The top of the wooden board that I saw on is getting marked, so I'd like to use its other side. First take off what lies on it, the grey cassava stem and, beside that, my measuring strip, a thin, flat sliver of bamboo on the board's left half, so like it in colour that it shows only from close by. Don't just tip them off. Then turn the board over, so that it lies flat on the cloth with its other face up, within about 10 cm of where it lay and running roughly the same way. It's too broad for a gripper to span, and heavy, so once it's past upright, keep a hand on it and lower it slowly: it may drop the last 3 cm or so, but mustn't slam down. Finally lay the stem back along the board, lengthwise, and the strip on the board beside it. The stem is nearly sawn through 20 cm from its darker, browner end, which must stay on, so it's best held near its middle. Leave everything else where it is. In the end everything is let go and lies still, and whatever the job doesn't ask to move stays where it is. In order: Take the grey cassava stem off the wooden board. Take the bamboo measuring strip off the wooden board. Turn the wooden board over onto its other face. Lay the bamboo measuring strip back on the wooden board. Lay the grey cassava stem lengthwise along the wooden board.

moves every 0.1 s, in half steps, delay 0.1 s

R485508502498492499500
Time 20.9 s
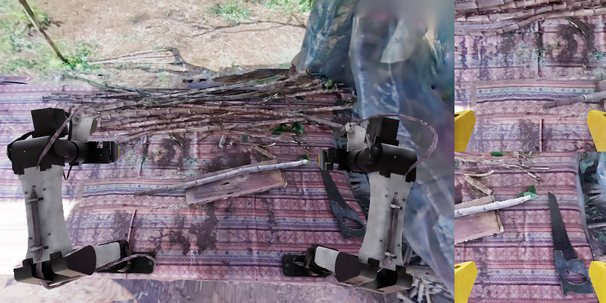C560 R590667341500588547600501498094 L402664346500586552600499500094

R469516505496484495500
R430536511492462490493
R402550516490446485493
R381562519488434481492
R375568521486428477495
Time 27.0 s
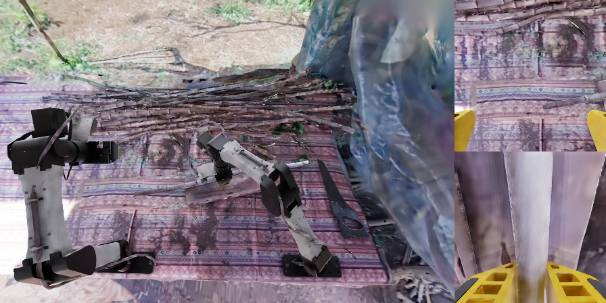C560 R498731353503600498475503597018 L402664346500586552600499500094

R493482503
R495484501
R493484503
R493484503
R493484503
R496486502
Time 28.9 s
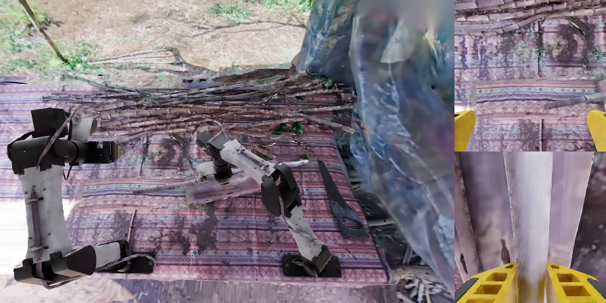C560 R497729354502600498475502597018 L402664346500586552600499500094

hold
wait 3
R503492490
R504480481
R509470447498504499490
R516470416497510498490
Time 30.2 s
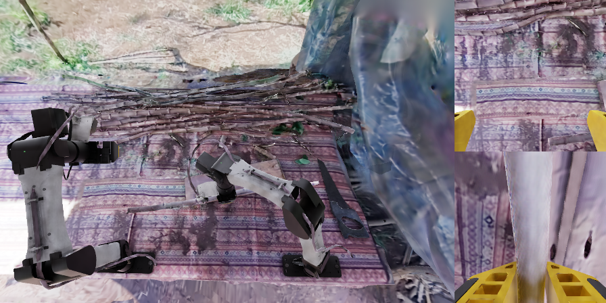C560 R501721327500600500480500598018 L402664346500586552600499500094

R530536362498536496490
R529554370498530496490
R529570378497524493490
R527578413495520492490
R525576447496518491490
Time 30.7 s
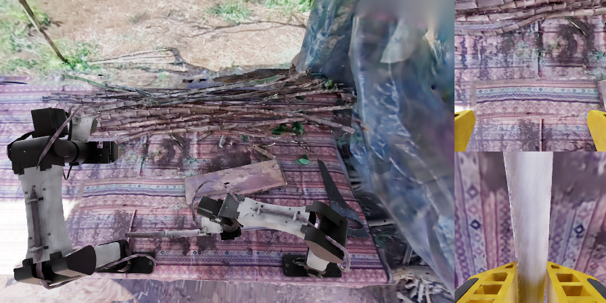C560 R504728298499600500490500599018 L402664346500586552600499500094

R519558481500516493490
R516542493500512493490
R515532498501508491529 L514508499499506502500
R514528499499506490529 L530516497495512504500
R514526499499506490517 L567538494490528508491
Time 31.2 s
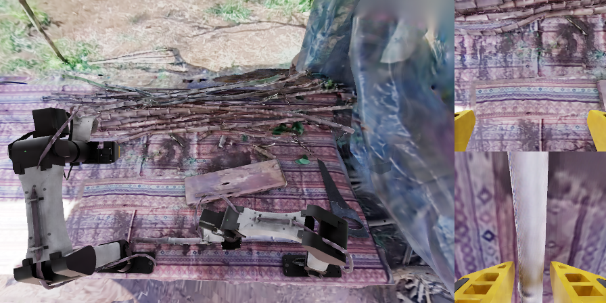C560 R505734294498600499495501600037 L404665345501586551600499498094

R514526499499506490500 L593550493489540514491
R514512499499504490500 L611562490487550518488
R514498499499504490500 L617564489487552518492
R516468505499506495500 L618566487486554520489
R511438513502510501500 L620570491485554521492
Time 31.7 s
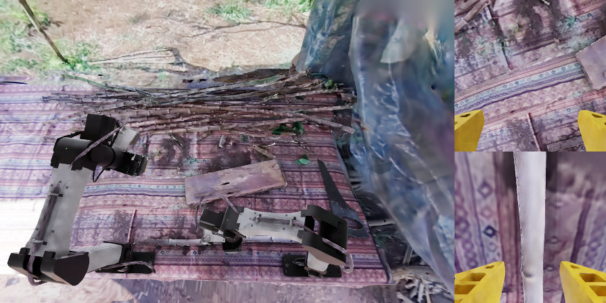C560 R507733293502600498496502600045 L427678343510592538593505464076

R524434545503526518507 L621576493484554523489
R543448572503540530507 L620580495484556523492
R582476596498556534511 L620578495485558521489
R603502600494560534509 L621578493483558520492
R610512597491560534512 L625576494483560520489
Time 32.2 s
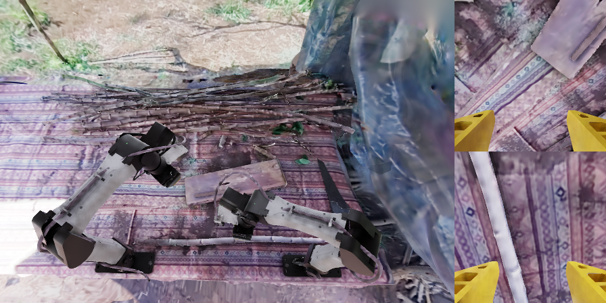C560 R518720308480598504525501597059 L456696340509598518567508426056

R607512593489556538508 L629566499486562515492
R602512590490554540512 L634558502490562513489
R599510588490552543509 L637558501488564512492
R594510585490550548512 L627562499488560509491
R591508585491550550508 L610568496488554509494
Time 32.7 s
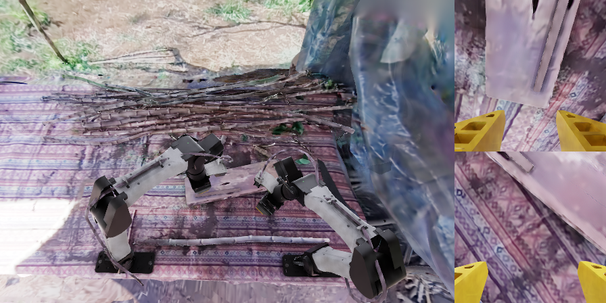C560 R542719333458588520565515574079 L483713339500600505531504405039

R587510585491548550511 L574568493490540505500
R583514583488548551508 L550566495493528500500
R561510565490538543507 L530548497495516497500
R542502554493528535500 L516538496498508496500
R519496535494516525500 L508528491496506500500
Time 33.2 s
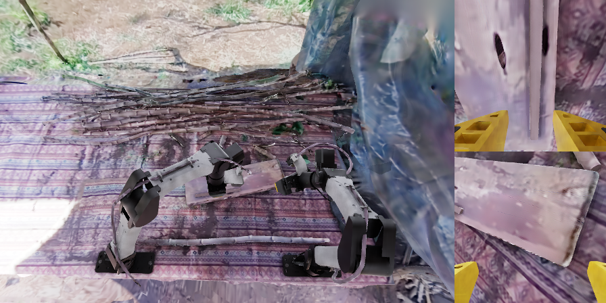C560 R559720348445577534579534551092 L492724339497600501516502401036

R509498524495510516500 L504520489495506501500
R503502514496506511500 L506514490496504500500
R506504513496504507500 L506512490496504500500
R506506513497504505500 L506512490496504500500
R509508512495504504500 L508512491496504500500
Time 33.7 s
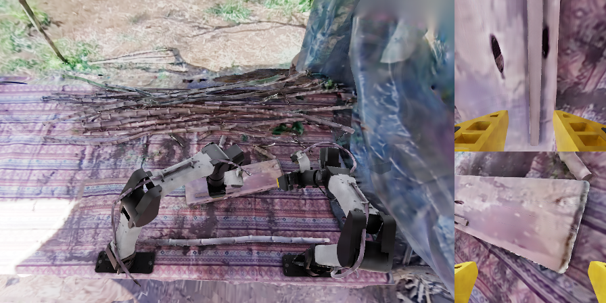C560 R559718350441573535578540548093 L492725339497600501515501401036

R506506509496504502500 L507512492
R506504506 L503510495
R502500504 L501504498
hold
hold
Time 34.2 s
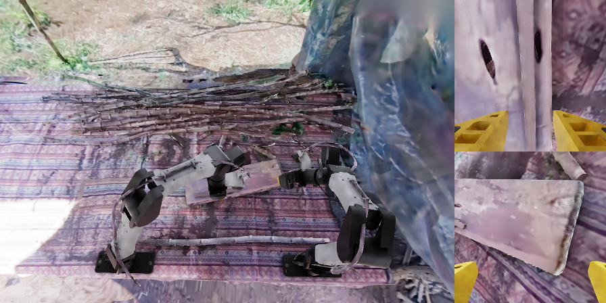C560 R560719352441573535578542546093 L493727338497600499514499401036

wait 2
L500504500
L498510499
L495512497
L493514496500498500500
L495512497
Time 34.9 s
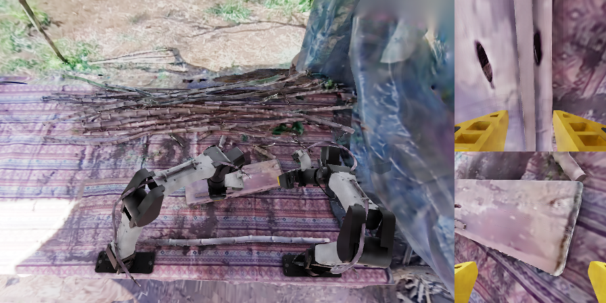C560 R560719352441573535578542546093 L493729338497600499514499401036

L495508497500496500500
L498504499
L499506502
L499506502
L498510499
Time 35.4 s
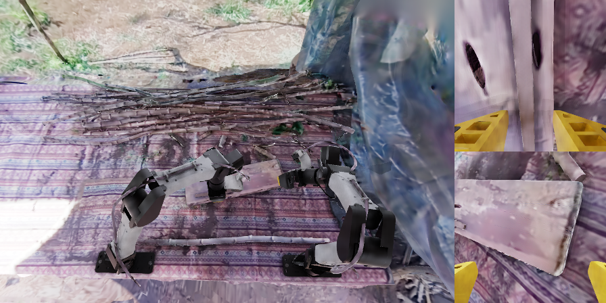C560 R560719352441573535578542546093 L492732338497600499514499401036

L498512499
L498510499
L496512500
L500500500500500500500
hold
L500498500
L500496500
L500494500
L500492500
L500492500
L500492500500500500495
L499492502500500500495
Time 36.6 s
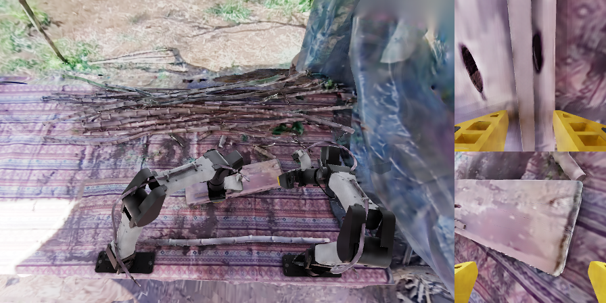C560 R560719352441573535578542546093 L492733338498600499514500401035

L500492500500500500490
L502492501501500498490
L502492501501500498490
L502492501501500498490
L501486503501500498490
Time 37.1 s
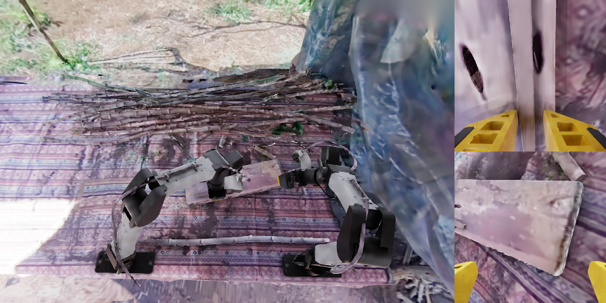C560 R560719352441573535578542546093 L492733338498600499513499401016

L501480503501500498492
L504476505502500497494
L508470507505500496495
L506474506505498496495
L505478508505498496495
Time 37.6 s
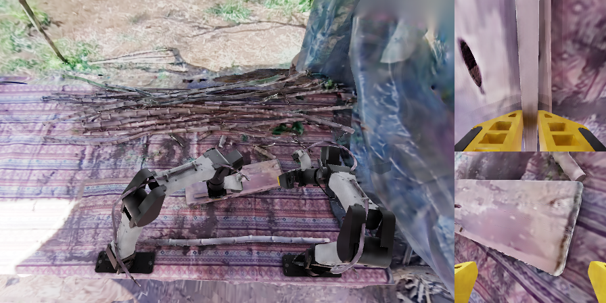C560 R560719352441573535578542546093 L492732337497600498513498401011

L505482508505498496505
L506482506
L505480508
L505482508
L506482506
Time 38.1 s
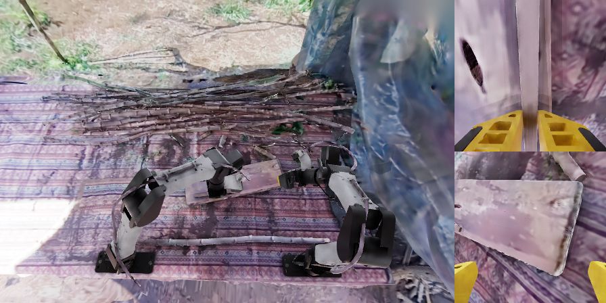C560 R560719352441573535578542546093 L492731337497600498513499401011

L504484505
L502486504
L501490503
L499496502
hold
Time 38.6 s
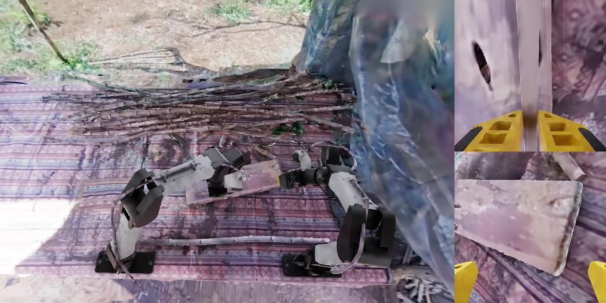C560 R561719352441573535578542546093 L493729338499600500513500401011

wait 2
L491490499
L482480499499498502500
L462472498500480500500
L445472497501462498500
L421486492499440502500
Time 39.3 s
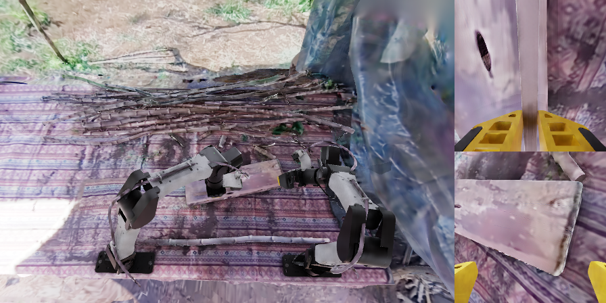C560 R561719352441573535578542546093 L489724336500600500519500402011

L407506491497422505500
R498508499 L406518490495414504500
R498514499 L407522491496410502500
R496532495 L408518489498408503500
R490552489496500502500 L408518489498406503500
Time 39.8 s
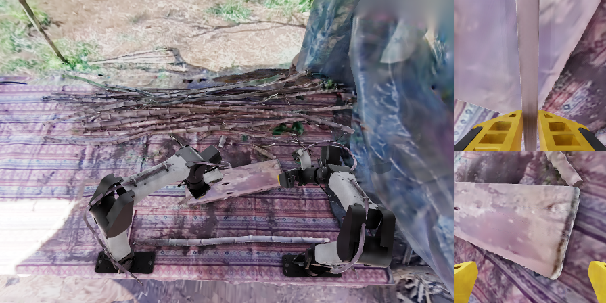C560 R561719354441572537579540547093 L473722335499600500561500420011

R487568478491500504500 L409518487498406503500
R485574467485500505500 L407520488496406502500
R486556468486500503500 L407520488496406502500
R487540471489500503500 L408520489496406502500
R489528475491500504500 L409524487495410504500
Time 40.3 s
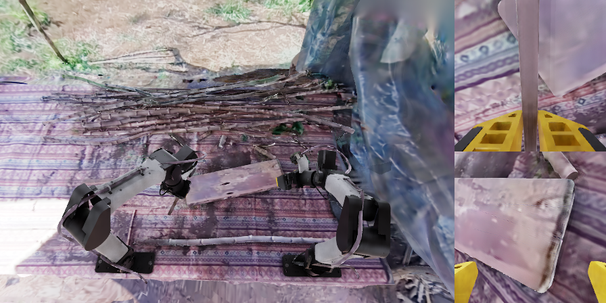C560 R561727355441571539579539547093 L456722333500600500595500468011

R489524475489498503500 L411526486495412504500
R489524472489498503500 L413550485495430504500
R489520475491498504500 L416570484495448504500
R489520475491498504500 L436580482494470506500
R488520474491498504500 L456578480492486505500
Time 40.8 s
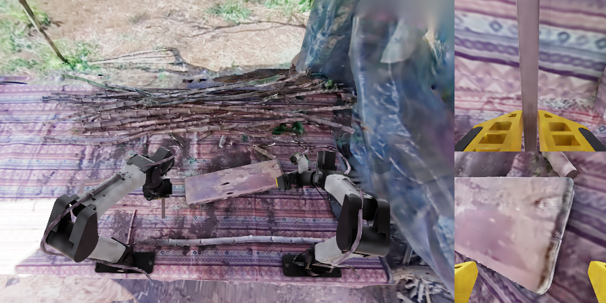C560 R561728355441571539579539547093 L440728332501600501599499515011

R490516478492498502500 L474558484492496505500
R492508486 L480544483491498506500
R492502493 L483534485491500506526
R492502493 L484532483490500505526
R494502494 L484530483490500505514
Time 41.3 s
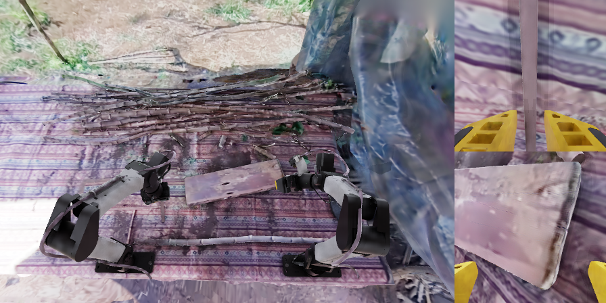C560 R560730352441572536579541546093 L438734332501600502598499519028

R498502496 L486528485491500506500
L486518485491500506500
L485506486490500505500
L493476489495500504513
L501450494502500501513
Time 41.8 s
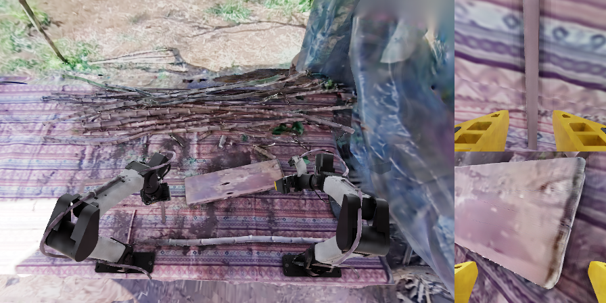C560 R560730352441572536578542546093 L436734329499600498598501519042

L534438509523504488519
L559440515541508478513
L585460507553510471519
L593482493554510469514
L590500482551508470519
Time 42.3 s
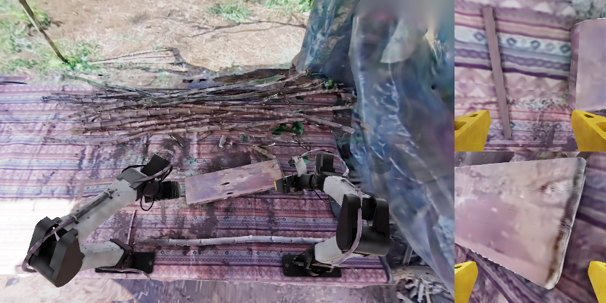C560 R560730352440572536578542546093 L448722332515596525598482510070

L585504483550506472513
L566522488541502478513
L549540492533498485507
L520562494518494497500
L503574495506494506500
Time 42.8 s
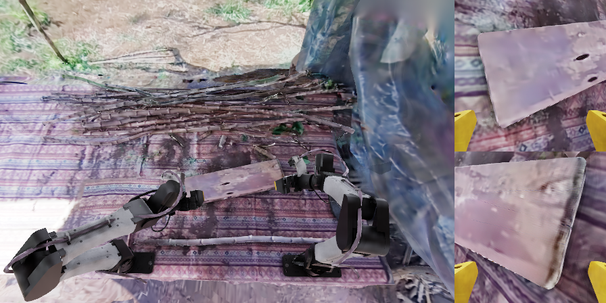C560 R560730352440572536578542546093 L469722331542572556589457489092

L489568496498494511500
L487550494497496510500
L489532496499498506500
L491524495499498506500
L491524495498498508500
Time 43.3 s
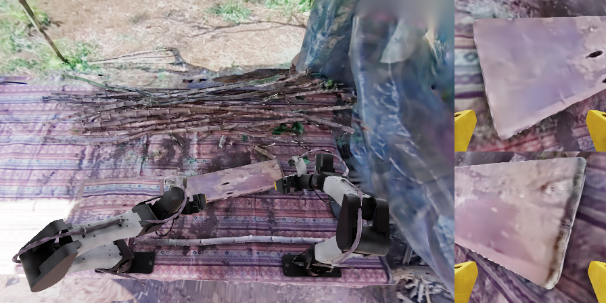C560 R560730352440572536578542546093 L469728331539572557590458491092

L491522495498498508500
L492520493499500506500
L492520493499500506500
L493516496
L497510498
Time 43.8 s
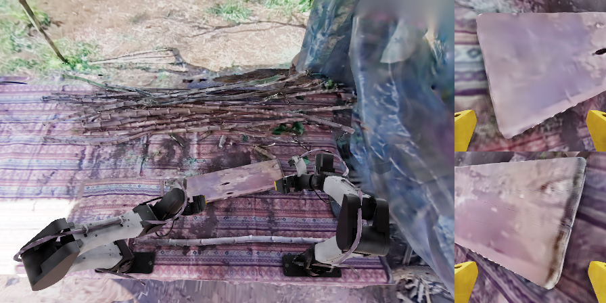C560 R560730352440572535578542546093 L468731331537574556591460492092

L498504499
hold
hold
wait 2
R490498501 L507500504
R480498502 L514500508
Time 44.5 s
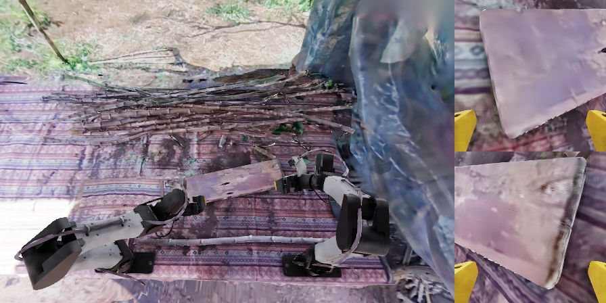C560 R560730352440572535578542546093 L468731331537574556592461492092

R473498502 L519498511
R475498503 L526490516
R486498503 L525482517503500495500
R497498505502504497500 L523476516504500493500
R503496507505504496500 L518476513504498493500
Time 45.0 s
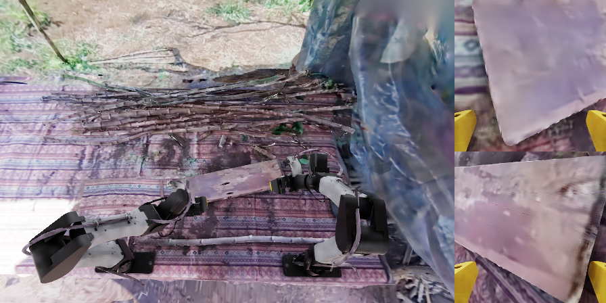C560 R555731351439572533577544546093 L469734331535576555593463492092

R503496507505504496500 L518476513504498493500
R502496504505502496500 L518476513504498493500
R501496505505502496500 L517476515504500493500
R502494504505502496500 L513482510503500495500
R502492504 L506490506
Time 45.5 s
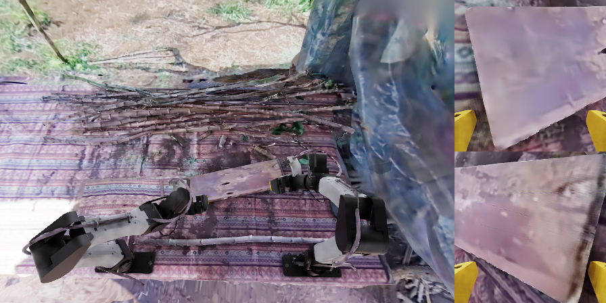C560 R555731351440572535578543545093 L471732332537574556592461492092

R502494504 L502496504
hold
hold
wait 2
R477492491499492509500 L523490497500506493500
R455486482499486518500 L545478495499510486500
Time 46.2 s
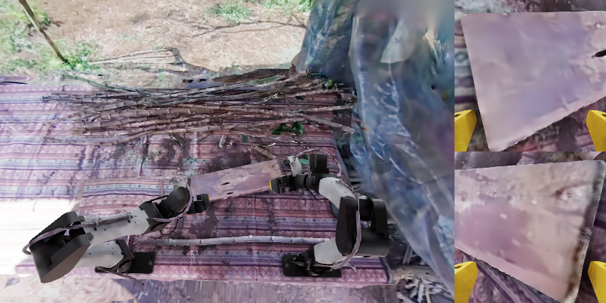C560 R555730352441572536578542546093 L472731333537573557591460491092

R444478476499482525500 L555468494500514481500
R434472470499478532500 L563458489499518478500
R430466469500474535500 L567450489501520475500
R425460469501472538500 L573440491503522472500
R423446465501470538500 L575428487503522472500
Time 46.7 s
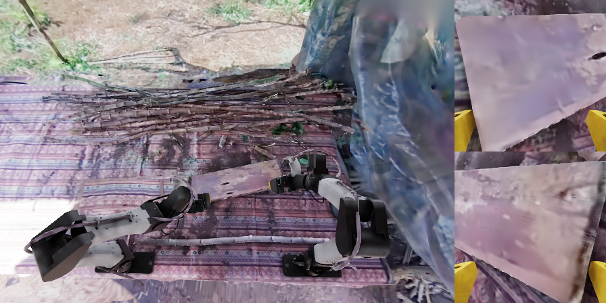C560 R554730352441572536578542546094 L472731333537573557591460491093

R421432461501470540500 L578414484501522471500
R422412451502468543500 L580394471502522469500
R425398446504468544500 L586374463506522464500
R432384435506470544500 L587354449508520460500
R439370431511470544500 L590342440509516459500
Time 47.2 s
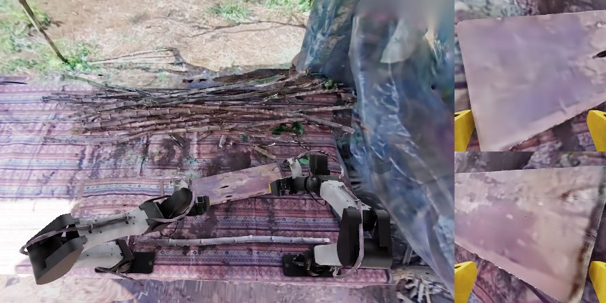C560 R553726346440573533578544544094 L472729328534578553593464492094

R449360422511472544500 L590332428504512458500
R453358420509472543500 L587330422501508456500
R451360433497474540500 L584336431487506452500
R451362449487476537500 L578344440473502448500
R446376474472478535500 L577358458456504445500
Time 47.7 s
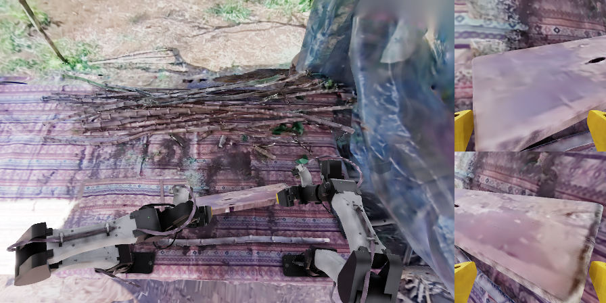C560 R556712329441578524579549537094 L474714314533581548594465494094

R443392494460484532500 L577374462442510442500
R437422516451486531500 L572398478433514441500
R430442523445490530500 L567422486430520446500
R426466530449496530500 L566448491436524447500
R424482533454500530500 L566460491443528447500
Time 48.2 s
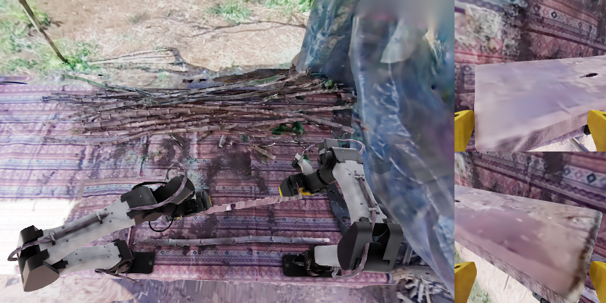C560 R557704329449585488583553519094 L475706315541590516587456522094

R423492538466502533500 L565466497458528449500
R421496541476504537500 L564468506473528451500
R416484550486506538500 L561456518486528454500
R412472561494506541500 L559446531495526455500
R405462569496504542500 L557438541499524455500
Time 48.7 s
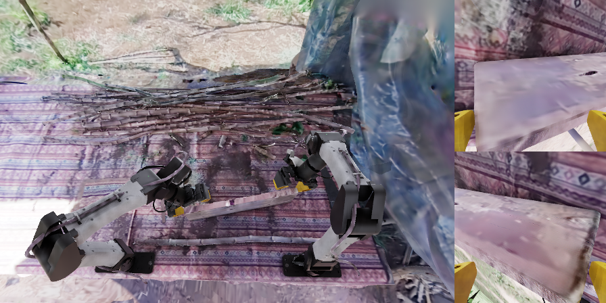C560 R556711337453585475586551511094 L474713320547588497585456530094

R402464569495504544500 L555436552503524457500
R400470566494502545500 L554442554504524458500
R398474557491502546500 L554446554504524458500
R396480552493500547500 L555452547509524459500
R395484546496500549500 L559456545511524458500
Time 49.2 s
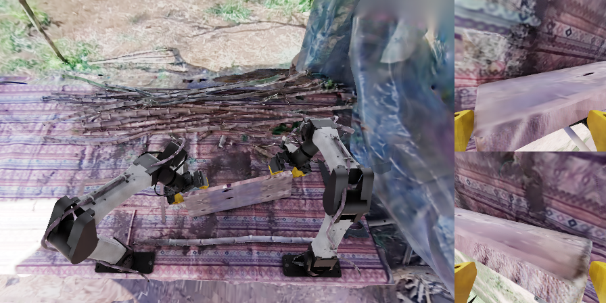C560 R554713351454586477586550512094 L472715333548587495584455530094

R395490539499500548500 L561462539515524460500
R392494535501498549500 L562468537515524460500
R392496528501498549500 L564472529515524460500
R392500524500496551500 L566476526515522460500
R391500514500496551500 L566480514514524462500
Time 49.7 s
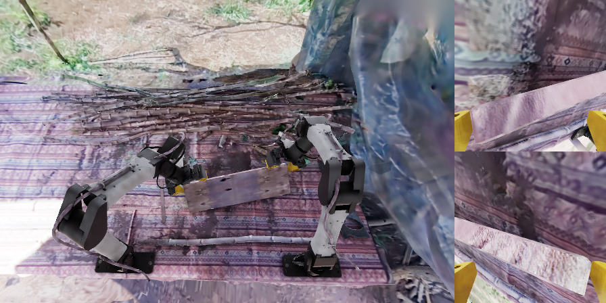C560 R553721361454587483586548515094 L471720343549587502584452526094

R387502505498494553500 L567486501513524463500
R386498492496494556500 L567490486509526466500
R388498481494492557500 L566488479506526466500
R387498474492490556500 L568486476506526466500
R389496471492490556500 L569488471506526466500
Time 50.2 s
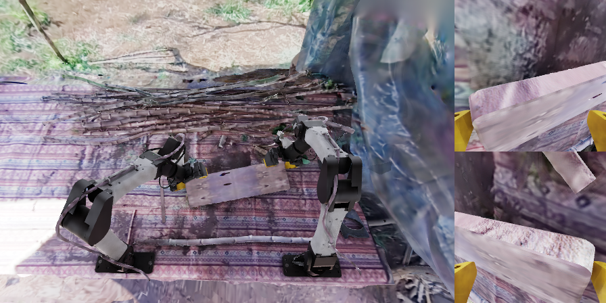C560 R553727365454588490586547518094 L471726348549587509584451522094

R390486469490490555500 L568478469504528467500
R390474469488490556500 L570470465499528467500
R390466469486490555500 L570464465499528467500
R392466470487490553500 L570462465497528466500
R391466472487490553500 L571462463497528466500
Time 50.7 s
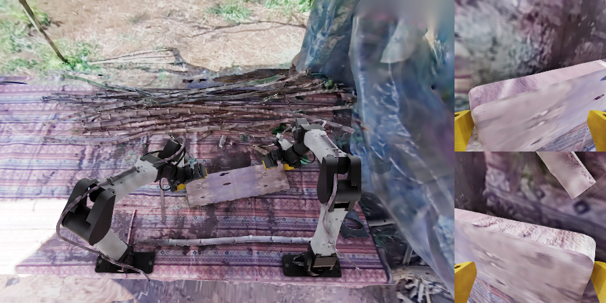C560 R552730365454588492586547519094 L470728348548587512584450521094

R391466472489490554500 L573462465497528466500
R391466472489490554500 L571462463497528466500
R392466470487490553500 L570462465497528466500
R392464470487490553500 L570462465497528466500
R391464472489490554500 L573462465499528467500
R391470472489490554500 L572470466499528467500
R391476472487490553500 L571478468499528467500
R394480474488490551500 L568486469498526468500
R401486475487490548500 L565490467497526470500
R424494475489492538500 L547492465495520478500
R449498476491494527500 L532496463494516487500
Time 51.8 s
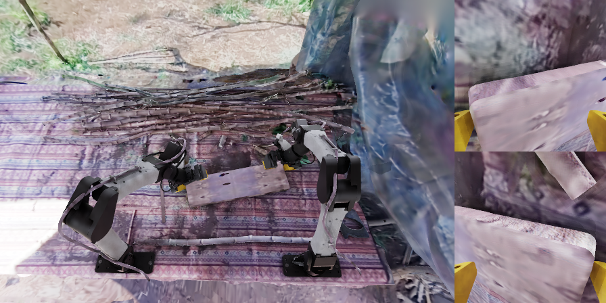C560 R552732365453588492586547519094 L470732349548587513584451521094

R480496483492496516500 L505500461494510494500
R510496492496498507500 L483504459493506503500
R516482496497498505500 L477490460495506501500
R520472498499498506500 L474476466496506500500
R520444498503494507500 L466450468499506502500
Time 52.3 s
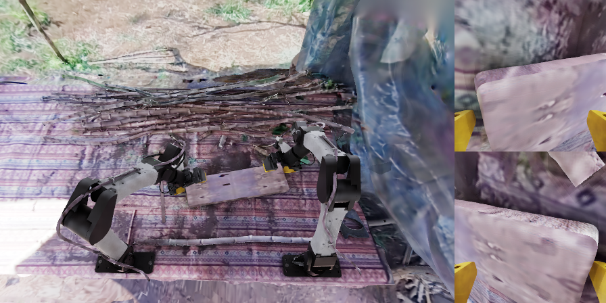C560 R553732362453587487586548518094 L469731345547588510585452521093

R520416502509490505500 L457432467497504505500
R491418476521472501494 L433440464499504521495
R464432451530456497494 L414458469502506536495
R440460410530440490491 L385494463497506555490
R421488387525428485493 L364518462497506566490
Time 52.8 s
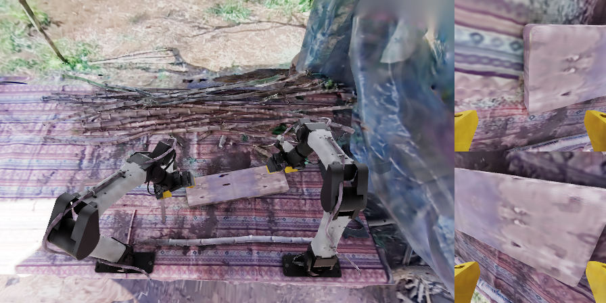C560 R549719352457589486582545536086 L454723334530595499593471524085

R421504382523426481491 L378534471499506560490
R428506384524426479493 L394544474501506552490
R431504386526428481491 L425548473497506536490
R430502388527428479493 L451544477498504522490
R431504390527430479491 L471530487500504512490
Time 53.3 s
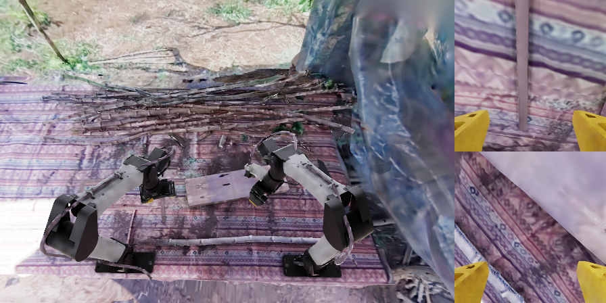C560 R529719325476596483555528579071 L439729331503600499597497522066

R431506393527432479493 L479520485497504510490
R433508394527434479491 L482514484496502507490
R432506396528436477493 L483514485495502504490
R439514412526446481493 L486514485495502504490
R442520430525454482495 L486514485495502504490
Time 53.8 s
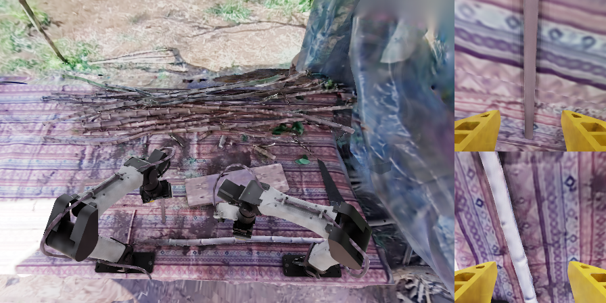C560 R514720300493599490512511599058 L438731331501600499598499522048

R457542467519474488500 L489510487495502504490
R469558493515488495500 L492504493498502503493
R490556508509498494500 L495502497
R510556506503500488500 L498502496
R511538504502500489500
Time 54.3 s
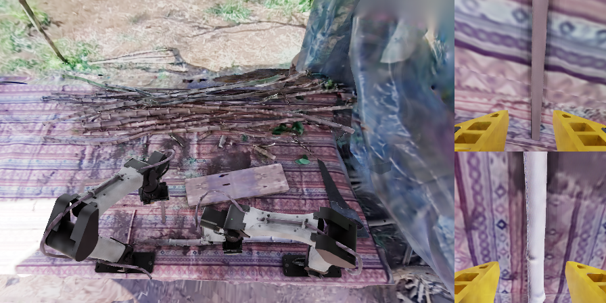C560 R506729292497600498495502600054 L436732330499600498598501520036

R510524503501500491500
R508516502502500492500
R505516503501500494500
R505516503501500494500
R508516502500500493500
